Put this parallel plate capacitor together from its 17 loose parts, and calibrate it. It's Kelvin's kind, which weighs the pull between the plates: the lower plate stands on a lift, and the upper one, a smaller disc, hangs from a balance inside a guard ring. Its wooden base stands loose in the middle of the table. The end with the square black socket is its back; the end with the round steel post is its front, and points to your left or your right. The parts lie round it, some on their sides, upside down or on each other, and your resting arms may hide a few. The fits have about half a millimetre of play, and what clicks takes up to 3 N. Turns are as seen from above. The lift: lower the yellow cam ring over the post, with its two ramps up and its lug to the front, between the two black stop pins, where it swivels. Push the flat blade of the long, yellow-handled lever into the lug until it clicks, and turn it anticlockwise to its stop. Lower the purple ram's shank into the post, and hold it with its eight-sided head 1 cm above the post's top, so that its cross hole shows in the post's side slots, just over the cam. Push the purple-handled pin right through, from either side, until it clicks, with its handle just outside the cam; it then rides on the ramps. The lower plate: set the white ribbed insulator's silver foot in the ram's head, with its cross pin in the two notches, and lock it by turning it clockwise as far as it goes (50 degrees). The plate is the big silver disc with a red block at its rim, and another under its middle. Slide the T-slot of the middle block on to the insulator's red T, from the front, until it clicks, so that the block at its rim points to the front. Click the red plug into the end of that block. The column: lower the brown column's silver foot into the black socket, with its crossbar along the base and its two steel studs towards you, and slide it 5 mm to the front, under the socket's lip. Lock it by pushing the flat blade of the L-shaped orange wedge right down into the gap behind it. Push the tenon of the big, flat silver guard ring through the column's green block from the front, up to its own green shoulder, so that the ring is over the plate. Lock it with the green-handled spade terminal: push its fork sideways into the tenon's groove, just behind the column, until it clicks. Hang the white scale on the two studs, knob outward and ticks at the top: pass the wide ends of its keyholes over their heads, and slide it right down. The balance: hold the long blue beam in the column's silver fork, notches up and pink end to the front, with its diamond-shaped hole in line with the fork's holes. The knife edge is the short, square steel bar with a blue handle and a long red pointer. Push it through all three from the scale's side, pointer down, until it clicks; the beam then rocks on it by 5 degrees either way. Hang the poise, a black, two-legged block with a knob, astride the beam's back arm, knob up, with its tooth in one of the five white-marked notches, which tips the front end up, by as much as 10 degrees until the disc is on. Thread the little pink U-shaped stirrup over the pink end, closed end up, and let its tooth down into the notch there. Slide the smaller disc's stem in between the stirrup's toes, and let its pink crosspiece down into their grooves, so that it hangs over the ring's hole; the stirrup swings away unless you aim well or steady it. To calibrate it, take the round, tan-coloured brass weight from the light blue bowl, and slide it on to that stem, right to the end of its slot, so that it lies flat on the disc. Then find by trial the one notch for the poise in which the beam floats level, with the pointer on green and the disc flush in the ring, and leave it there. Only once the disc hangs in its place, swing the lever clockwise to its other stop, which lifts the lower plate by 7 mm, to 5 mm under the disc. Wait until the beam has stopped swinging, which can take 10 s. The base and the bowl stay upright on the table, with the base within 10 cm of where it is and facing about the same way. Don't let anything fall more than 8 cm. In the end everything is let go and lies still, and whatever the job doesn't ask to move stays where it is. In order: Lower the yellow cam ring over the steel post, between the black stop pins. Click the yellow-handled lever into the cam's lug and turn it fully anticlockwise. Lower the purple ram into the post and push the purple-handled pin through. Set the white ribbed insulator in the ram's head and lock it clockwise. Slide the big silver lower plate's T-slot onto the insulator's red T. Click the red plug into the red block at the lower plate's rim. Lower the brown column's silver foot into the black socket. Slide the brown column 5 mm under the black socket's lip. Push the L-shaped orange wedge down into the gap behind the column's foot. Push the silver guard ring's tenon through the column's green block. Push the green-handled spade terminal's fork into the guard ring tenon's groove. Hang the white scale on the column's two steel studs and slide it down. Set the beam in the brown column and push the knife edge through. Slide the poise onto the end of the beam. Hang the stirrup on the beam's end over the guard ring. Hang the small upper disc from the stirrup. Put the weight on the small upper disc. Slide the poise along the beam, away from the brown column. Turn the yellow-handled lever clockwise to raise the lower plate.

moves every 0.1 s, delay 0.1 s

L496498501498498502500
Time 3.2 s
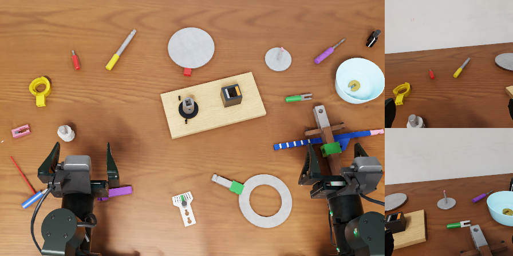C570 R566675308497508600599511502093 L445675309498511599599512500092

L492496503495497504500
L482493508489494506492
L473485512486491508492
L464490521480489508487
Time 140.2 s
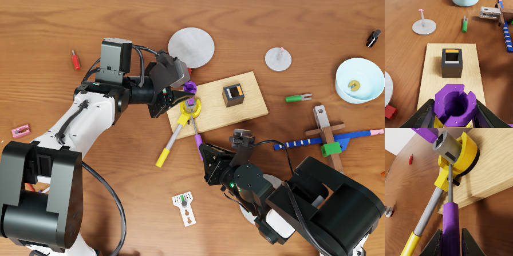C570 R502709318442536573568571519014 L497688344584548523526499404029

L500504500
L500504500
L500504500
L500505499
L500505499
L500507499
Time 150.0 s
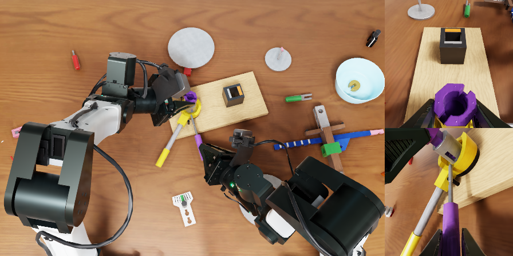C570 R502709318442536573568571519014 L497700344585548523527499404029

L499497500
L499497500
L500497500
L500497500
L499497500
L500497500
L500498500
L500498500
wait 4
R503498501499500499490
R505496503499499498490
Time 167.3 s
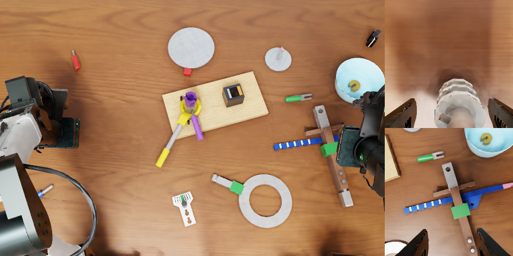C570 R574673312505582557600500491037 L421716327501597526600500494058

L503499502
L502499502
L501499502
hold
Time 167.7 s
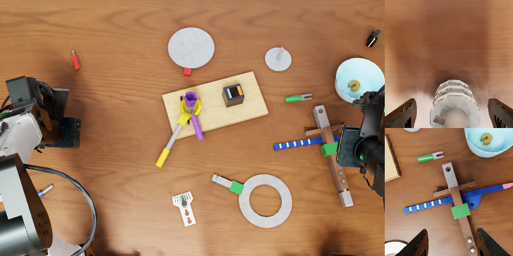C570 R574673312505582557600500491037 L422716328502596526600499493058

hold
hold
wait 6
L499499501500500501460
L499499501500500501460
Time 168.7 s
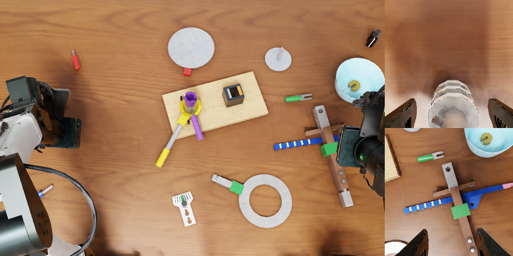C570 R574673312505582557600500491037 L422716328503596526600499493037

L499499501500500501464
L499499501500500501469
L499499501500500501469
L499499501500500501469
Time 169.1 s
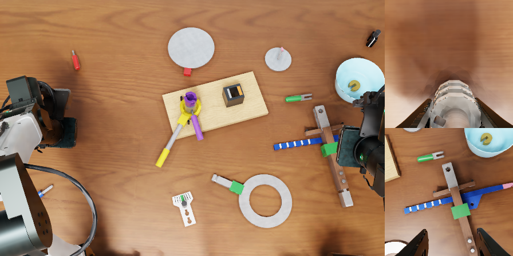C570 R574673312505582557600500491037 L422716328503596526600499493032

hold
hold
hold
hold
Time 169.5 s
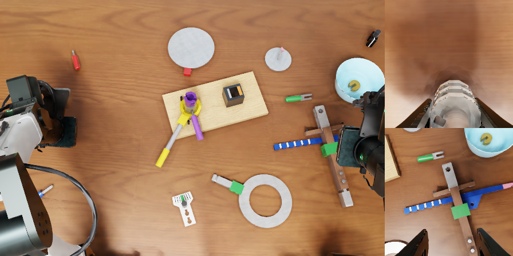C570 R574673312505582557600500491037 L422716328502596526600500493032

hold
hold
hold
R490496502500502508500 L500498500
R479491504500504517500 L500497499
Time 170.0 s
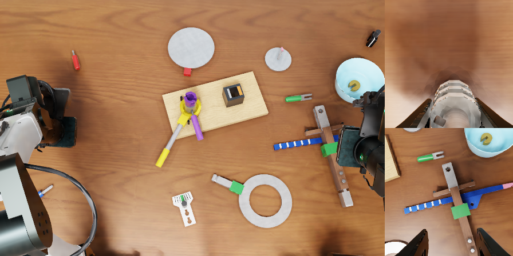C570 R574673312505582557600500490037 L422715328502596526600500493032

R462482508499507530505 L501491499
R448477511496509541505 L501486499
R434469511490511551507 L506474504505498498490
R426463510485512557506 L511463509510497497490
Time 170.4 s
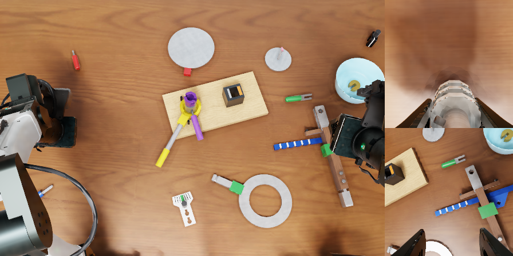C570 R563664315484581556593531481043 L422714327503597524600499493032

R424456510481512559508 L525448515518496493490
R426452508477510558505 L538439521524495489490
R429448506472508557507 L556435521528496481490
R432445505469505555505 L568438516528498475490
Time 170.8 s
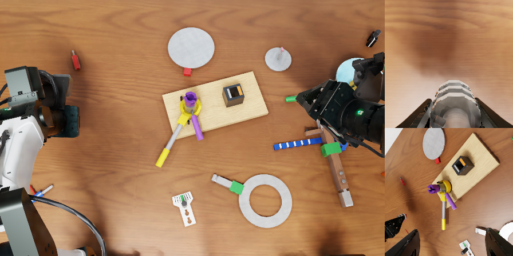C570 R541646322444568547556573461054 L434693336509586551600494493032

R436443505466501553507 L576444506523501468490
R439443505463498551505 L578447501520505464490
R448453504463495544500 L578447497516509462490
R455461504464493537500 L578446493513512461490
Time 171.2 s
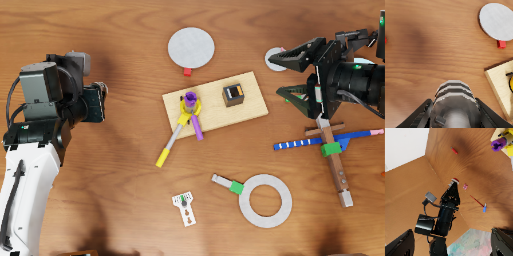C570 R525628327417546531518576438059 L457672341536561571593469480032

R467475503473492526500 L577443487510516460490
R476484503482493517500 L575441482508519460490
R485493500489495510500 L572438475506524460490
R489496499494496506500 L570437471504527460490
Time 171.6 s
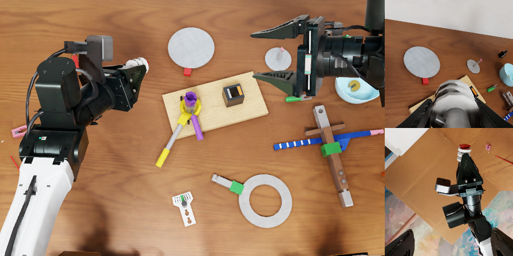C570 R520623329410536523509567427059 L478652342563531571574448457032

R491499498496496504500 L565442466500530463490
R492501499497496503500 L560449464495533465490
R492502500498496503500 L549469470489531473490
R492503500497496502500 L539486477484528479490
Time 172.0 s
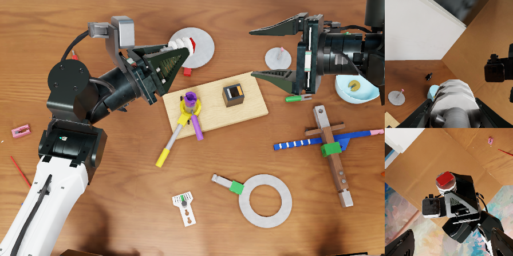C570 R519622329409535521508566426059 L498630334587494549534435432032

R494503499498497502500 L526496485486520487490
R497502499 L516498491490513492490
L508498494494507496490
L504496495497504498490
